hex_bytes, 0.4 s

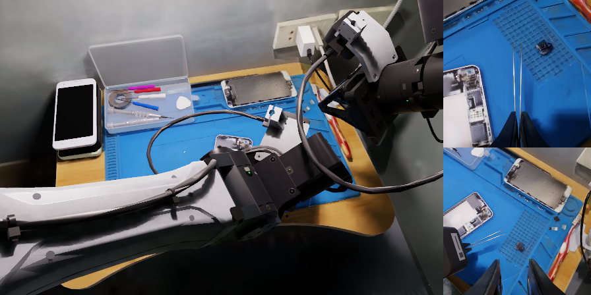R 168 365 256, -41 82 40, 69 0 72, 24. L 95 484 203, 24 78 57, 93 -3 -36, 5. Camera 548, 2 90 44, 100 -3 0

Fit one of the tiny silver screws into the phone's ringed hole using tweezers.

82682468F7D066982EC1478D8E88DC8C1805734F5D
